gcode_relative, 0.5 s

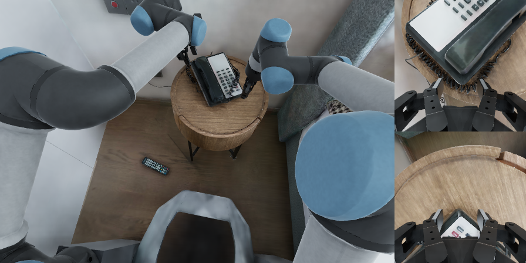R 668 -136 637, 3 8 -100, -94 34 0, 52. L 798 96 653, -12 -32 -94, -94 33 1, 52. Camera 152 6 1343, 41 4 -91, 10 -100 0

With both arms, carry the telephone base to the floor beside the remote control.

T1 G91 G1 X0.7 Y0.2 Z-15.1 A0.0 B0.0 C0.0 S52.2
T2 G91 G1 X0.1 Y0.0 Z-20.4 A0.0 B0.0 C0.0 S52.0
